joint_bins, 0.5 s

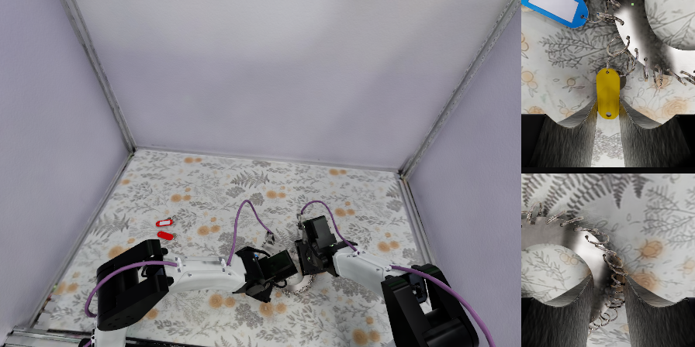R joints 25 93 45 -15 3 6, 292 -176 17, 43 14 -89, 31 -95 0, 33. L joints -62 112 72 -32 -16 -43, 203 -32 17, 39 -12 -91, -30 -95 0, 22. Camera -87 -32 847, 67 4 -74, 9 -100 3

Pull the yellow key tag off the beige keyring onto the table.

128 128 128 128 128 128 0 127 113 110 129 128 127 0
